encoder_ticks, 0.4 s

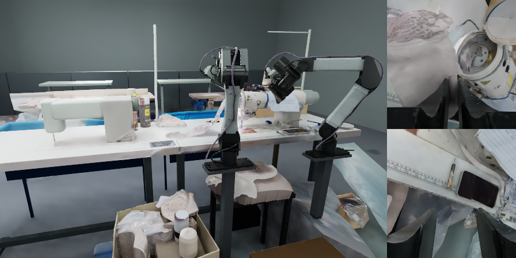R joints 47 63 61 -48 40 0, 251 -142 235, 81 -8 -58, 27 -82 50, 42. L joints -16 80 76 -30 -5 -66, 397 114 278, 82 -15 -56, 40 -54 74, 9. Camera -827 626 438, 92 -25 -29, -26 -97 0
2583,2763,2747,1499,2508,2043,42,1861,2961,2916,1705,1994,1296,9

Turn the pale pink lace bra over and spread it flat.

2706,2792,2666,1638,2666,2033,34,1875,2959,3074,1659,2014,1175,0
